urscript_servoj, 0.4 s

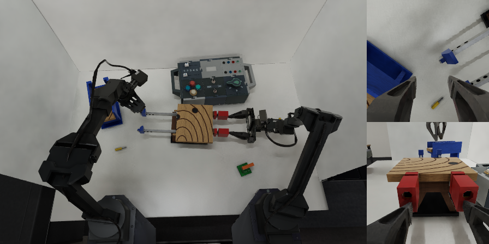R joints -17 48 26 -101 -92 15, 352 -180 94, 8 100 -1, 100 -8 1, 66. L joints -9 12 14 -2 54 32, 422 229 170, 17 -4 -98, -64 -76 -8, 40. Camera -20 32 1017, 39 -1 -92, -4 -100 -1
servoj([-0.2990, 0.8295, 0.4484, -1.7675, -1.6029, 0.2666]) # right
rq_move(5) # right
servoj([-0.1554, 0.2033, 0.2359, -0.0293, 0.9455, 0.5644]) # left
rq_move(104) # left

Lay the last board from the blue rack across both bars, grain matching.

rq_move(1) # right
servoj([-0.0196, 0.2620, 0.1247, -0.0323, 0.9353, 0.3751]) # left
rq_move(102) # left
